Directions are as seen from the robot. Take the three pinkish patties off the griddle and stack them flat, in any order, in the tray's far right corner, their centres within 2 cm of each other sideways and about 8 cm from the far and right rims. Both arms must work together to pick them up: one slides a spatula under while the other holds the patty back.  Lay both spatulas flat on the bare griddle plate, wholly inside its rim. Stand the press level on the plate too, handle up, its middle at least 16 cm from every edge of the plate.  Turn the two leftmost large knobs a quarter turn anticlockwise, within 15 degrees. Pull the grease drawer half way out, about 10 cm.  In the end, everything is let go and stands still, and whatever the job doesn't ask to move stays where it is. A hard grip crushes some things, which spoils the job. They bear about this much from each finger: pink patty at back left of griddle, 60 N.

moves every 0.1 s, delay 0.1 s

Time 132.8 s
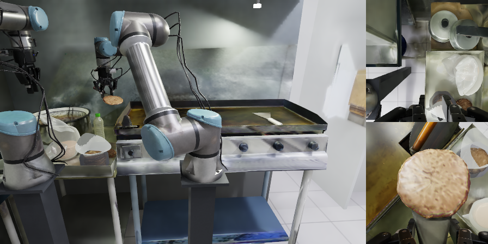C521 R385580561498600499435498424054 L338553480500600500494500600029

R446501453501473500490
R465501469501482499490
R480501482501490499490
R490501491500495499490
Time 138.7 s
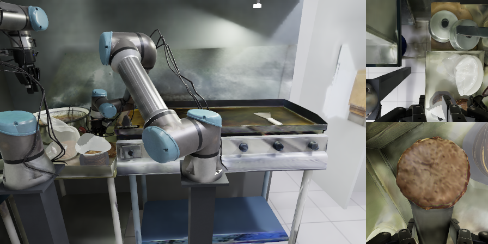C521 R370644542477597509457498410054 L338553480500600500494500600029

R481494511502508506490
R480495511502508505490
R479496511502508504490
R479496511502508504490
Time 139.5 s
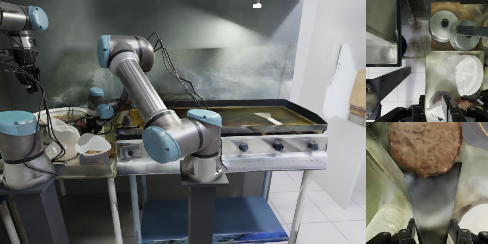C521 R359640549470594517445497417054 L338553480500600500494500600029

R490481505501506502490
R500466499500504500490
R504445497
R505428497
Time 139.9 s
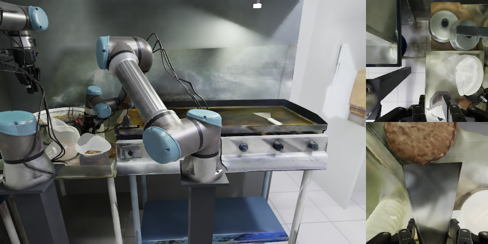C521 R357634550469593519441497419054 L338553480500600500494500600029

R504418497
R503411498
R502408498
R501428499
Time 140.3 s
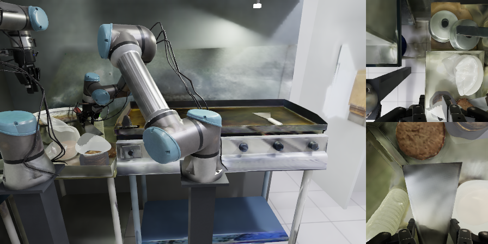C521 R358615550470594519440497420054 L338553480500600500494500600029

R501428499
R501426499
R500419499
R500412500
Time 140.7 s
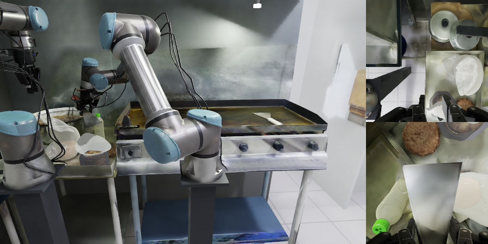C521 R358599549470594519440497420054 L338553480500600500494500600029

R500408500
R500429499
R501451499
R501472499
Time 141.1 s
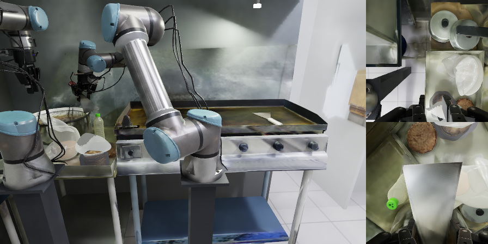C521 R358579550470594519440497420054 L338553480500600500494500600029

R501486499
R500494500
R500497500
hold
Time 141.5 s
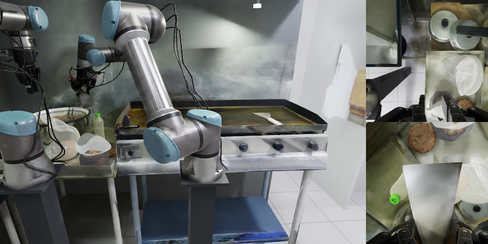C521 R358574549470594519440497420054 L338553480500600500494500600029

hold
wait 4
R508504506500501500490
R533510523500504498490
R571520546499507495490
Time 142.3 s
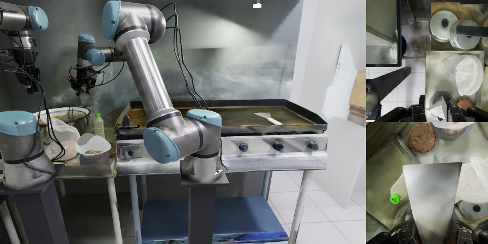C521 R358573550470594519440497420054 L338553480500600500494500600029

R618530570498512492490
R606526561498511493490
R643534570496514491490
R611526551496511493490
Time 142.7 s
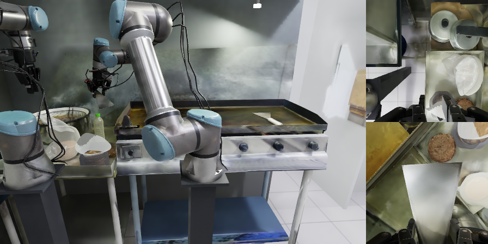C521 R379579563476595520434499425054 L338553480500600500494500600029

R652534555495514491490
R619526540495511493490
R663535540493515492490
R628527527494512494490
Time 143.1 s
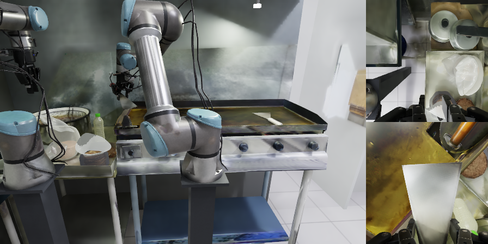C521 R411586576485597519427502432054 L338553480500600500494500600029

R669536521492516492490
R631528512494512494490
R666535502491515493490
R627527497493512495490
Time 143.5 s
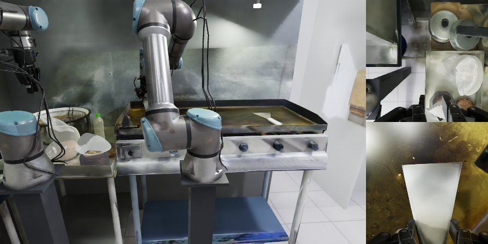C521 R446594582492599514419502441054 L338553480500600500494500600029

R656533484491515495490
R618525484493511496490
R639529470491514496490
R604522474493510497490
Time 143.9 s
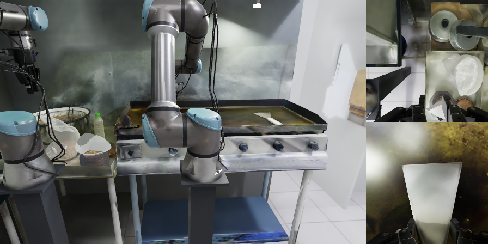C521 R483602579498600508413502451054 L338553480500600500494500600029

R618525461491512498490
R618525453491513498490
R593520460492510499490
R584518458493510499490
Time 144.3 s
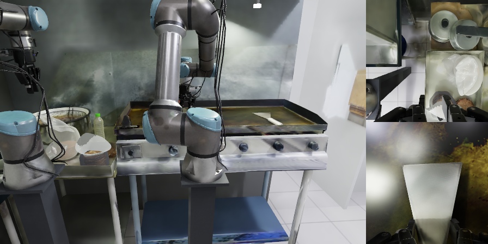C521 R511607571501600501408501460054 L338553480500600500494500600029

R562514466494507500490
R542510475496505500490
R526506484497503500490
R514503490
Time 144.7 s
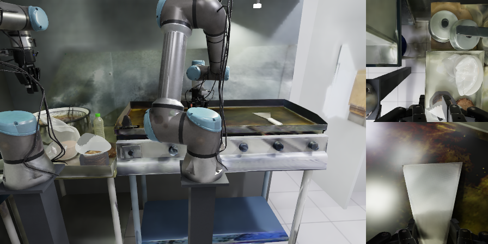C521 R525610563501600496406500465054 L338553480500600500494500600029

R507502495
R504501497
R502501498
R501501498
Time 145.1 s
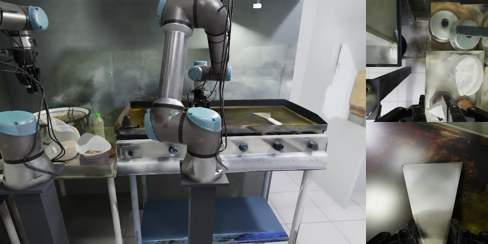C521 R527611562501600495406500466054 L338553480500600500494500600029

hold
hold
hold
hold
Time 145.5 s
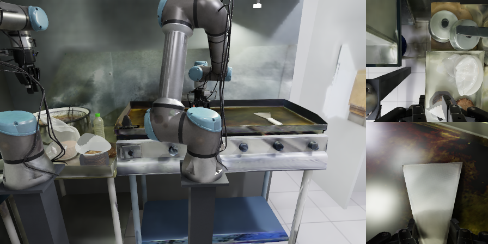C521 R527611562501600495406499466054 L338553480500600500494500600029

hold
R499505501
R499511501
R500517501499500499490
R500517501
R500513500499500499534
R500509500499500500534
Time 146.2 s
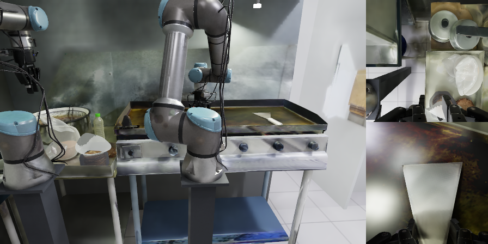C521 R527614562502600495406500466054 L338553480500600500494500600029

R499505500499500500534
R499503500499500500534
R499502500500500500533
R500501501500500500519
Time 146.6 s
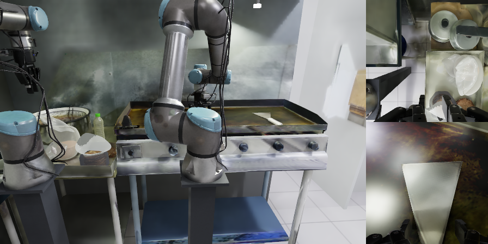C521 R527615562502600494406500466076 L338553480500600500494500600029

hold
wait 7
R500484499
R500467499
R500452499
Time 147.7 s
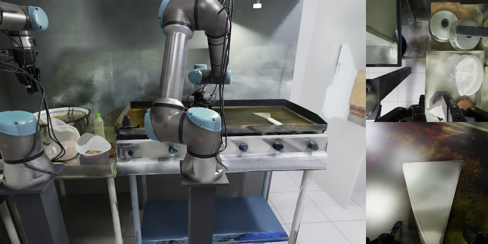C521 R527615562502600494406500466087 L338553480500600500494500600029

R499441500
R499452500
R499466500
R499480499
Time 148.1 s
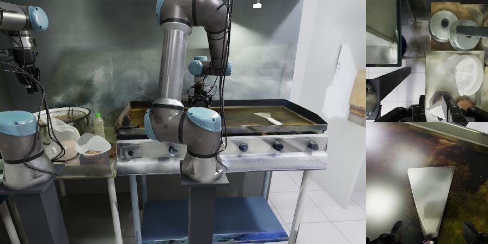C521 R527603562502600494406500466087 L338553480500600500494500600029

R499490499
R500496499
hold
R500503500
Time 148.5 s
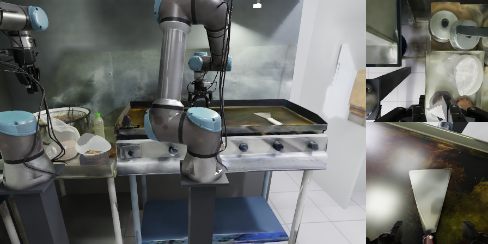C521 R527599562502600494406500466087 L338553480500600500494500600029

R500504500
R500504500
R500504500
R500504500
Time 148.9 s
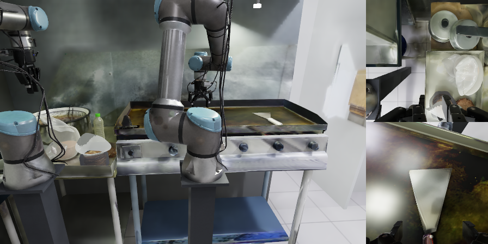C521 R527599562502600494406500466087 L338553480500600500494500600029

R500503500
hold
hold
hold
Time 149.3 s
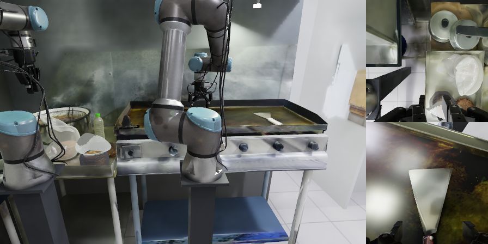C521 R527600562502600494406500466087 L338553480500600500494500600029

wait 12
R497499496
R489498486502502500500
R477497471504504500500
R464497452506507500500
R452498433509509500500
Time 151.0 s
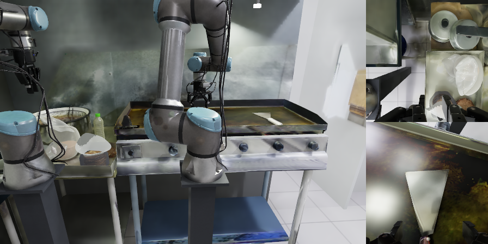C521 R525599559502600496406500467087 L338553480500600500494500600029

R442500416511511500500
R437505401512513501500
R436510391513513502500
R451510414510510502500
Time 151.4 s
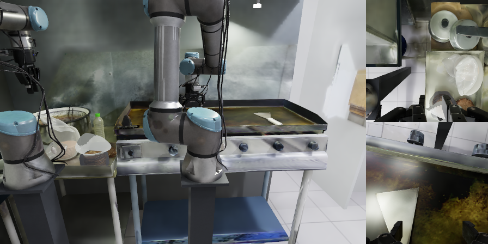C521 R512598541502600504403503475087 L338553480500600500494500600029

R454515412510510502500
R458518414510510503500
R461521413510510503500
R466521420509509503500
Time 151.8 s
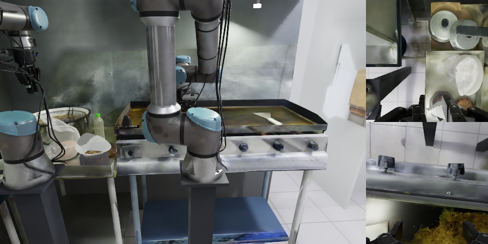C521 R498602517501599514401503486087 L338553480500600500494500600029

R474518437507507503500
R483513457504504502500
R490508474502502501500
R495505486
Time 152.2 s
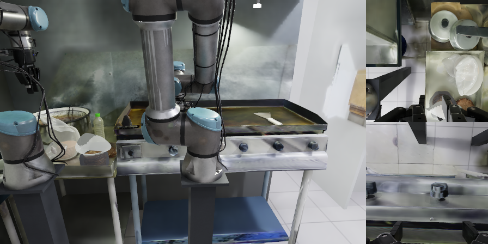C521 R493605504500598519400502491087 L338553480500600500494500600029

R497503493
R499502496
R499502498
hold
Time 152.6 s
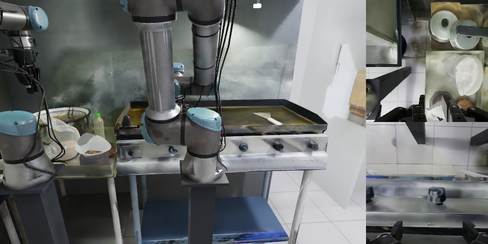C521 R492606501500598520400501491087 L338553480500600500494500600029

hold
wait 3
R500504500
R498516498501501501500
R495530494
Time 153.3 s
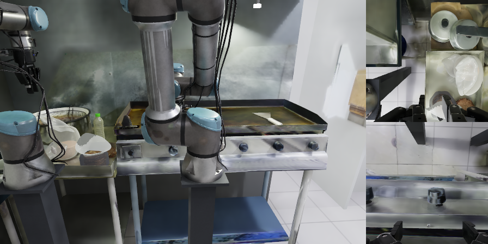C521 R492607501500598519400501491087 L338553480500600500494500600029

R491543488502502501500
R489549482503502501500
R488548478503502501500
R490538479502502501500
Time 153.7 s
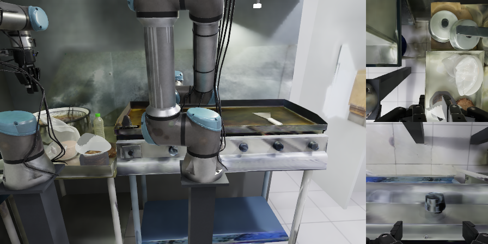C521 R490616499499598521400501493087 L338553480500600500494500600029

R493525484
R496514490
R498507495
R499503498
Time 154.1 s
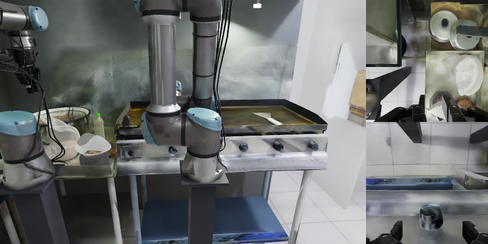C521 R488623495499598522400500494087 L338553480500600500494500600029

hold
hold
hold
hold
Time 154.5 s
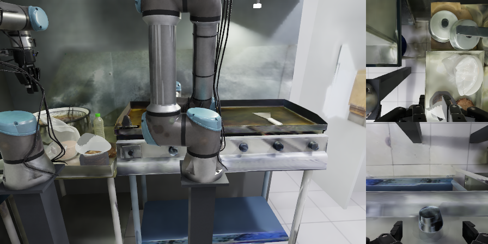C521 R488624494499598522400500494087 L338553480500600500494500600029

hold
R500504500500500500463
R501509500500500500463
R501512500500500500463
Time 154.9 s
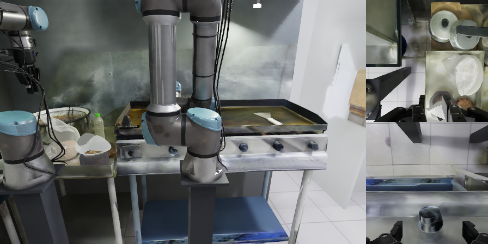C521 R488624494499597522400500494087 L338553480500600500494500600029

R501515500
R501515500500500500473
R501514500500500500487
R501513500
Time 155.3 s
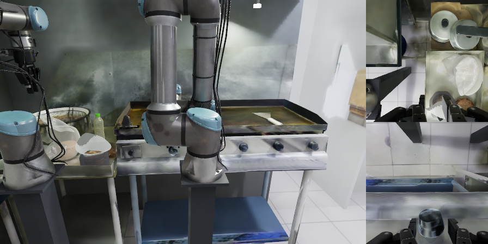C521 R488627494499597522400500494050 L338553480500600500494500600029

R501512500
R501511500
R501510500
R501508499
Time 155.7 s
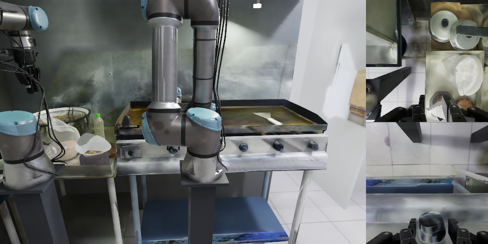C521 R488630494499597522400500494051 L338553480500600500494500600029

R501508499
R501507499
R501506500
R501506500
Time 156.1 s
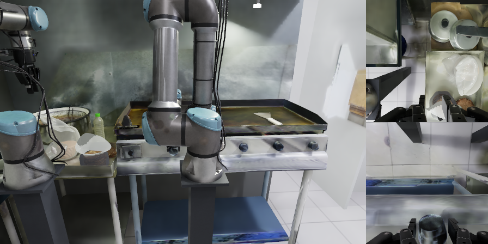C521 R488632494499597522400500494051 L338553480500600500494500600029

R501505500
R500505500
R500505500
R500504500
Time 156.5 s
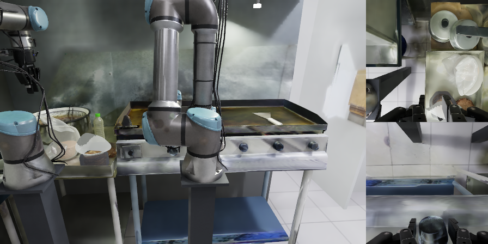C521 R489633494499597522400500494051 L338553480500600500494500600029

R500504500
R501504500
R501504500
R502503500
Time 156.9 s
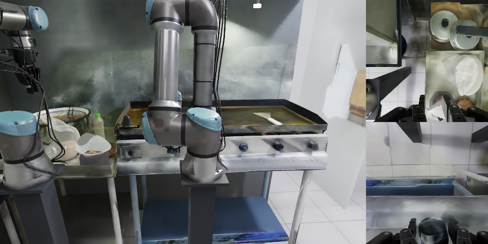C521 R489634494499597522400500494051 L338553480500600500494500600029

R502502500
R503502500
R503501500
R502501500
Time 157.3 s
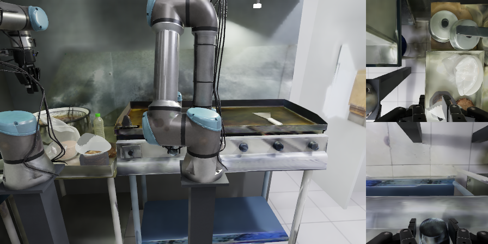C521 R489635494499597522400500494051 L338553480500600500494500600029

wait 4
R501500500
R502500500
hold
hold
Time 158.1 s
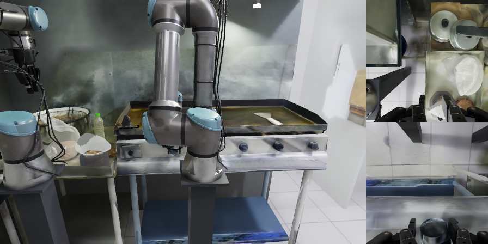C521 R489635494499597522400500494051 L338553480500600500494500600029

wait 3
R501501500
R501502500
R501503500
R501505500
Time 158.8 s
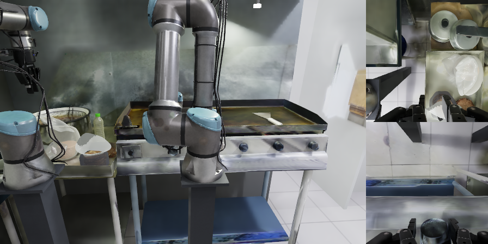C521 R489635494498597522400500494051 L338553480500600500494500600029

R501506500
R501507500
R501507500
R501507500
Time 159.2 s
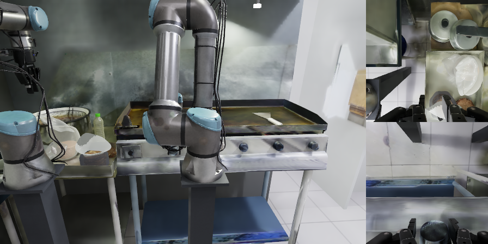C521 R489636494498598522400500494051 L338553480500600500494500600029

R501507500
R501507501
R501507501
R501507501
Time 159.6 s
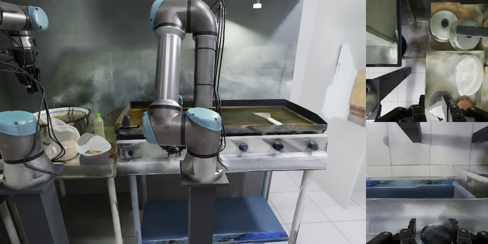C521 R489638494498598522400500494051 L338553480500600500494500600029

R501506501
R501506501
R502505501
R502504501
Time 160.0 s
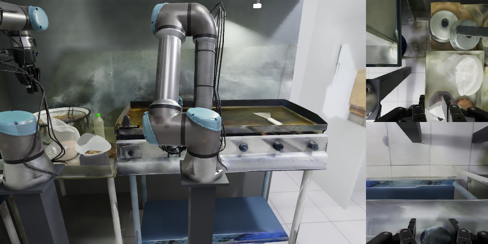C521 R489640494498598522400500494051 L338553480500600500494500600029

R502502501
R500501501
R499500501
R498500501
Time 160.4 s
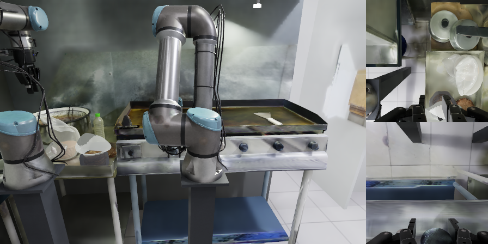C521 R489640494498598522400500494051 L338553480500600500494500600029

R497500501
R496500501
R496500501
R496500501
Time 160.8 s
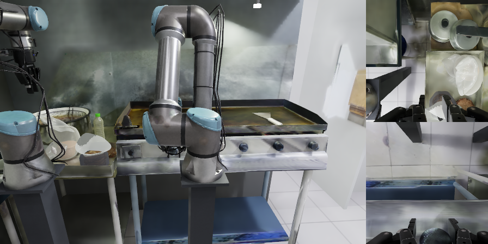C521 R489640494499598522400500494051 L338553480500600500494500600029

R496500501
R495499501
R495499501
R495499501
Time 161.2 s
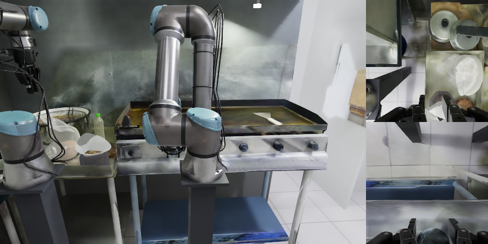C521 R488640494499598522400500494051 L338553480500600500494500600029

R496500500
R497500500
R498500500
hold
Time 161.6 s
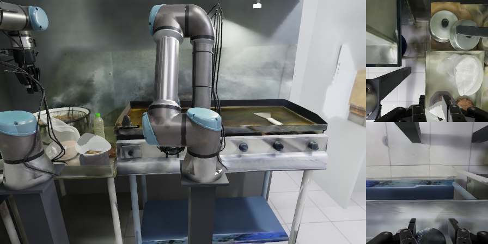C521 R487640494499598522400500494051 L338553480500600500494500600029

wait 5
R498499501
R498499501
R498497501
R498495501
R498494501
R498493501
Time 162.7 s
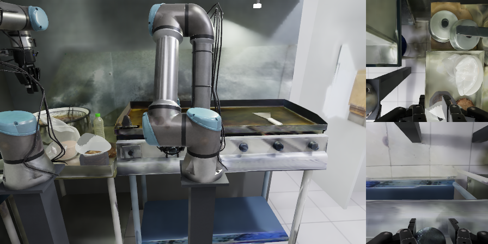C521 R487640494499598522400500494051 L338553480500600500494500600029

R498493501
R498492501
R498492501
R498492501
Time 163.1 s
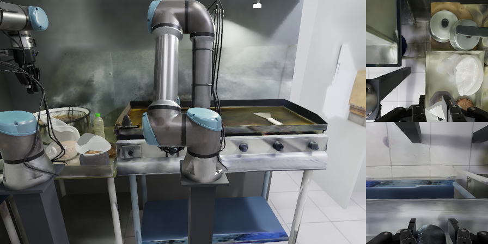C521 R487638494499598522400501494051 L338553480500600500494500600029

R498492500
R498492500
R498494500
R499496500
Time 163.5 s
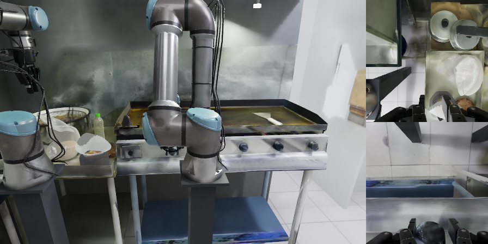C521 R487637494499598522400500494051 L338553480500600500494500600029

R502497500
R505498500
R505474500
R504450500
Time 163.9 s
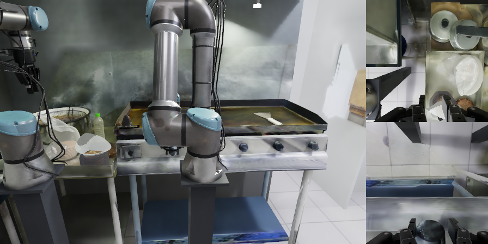C521 R487636494499598522400500494051 L338553480500600500494500600029

R503452500
R501461500
R500476500
R500487500
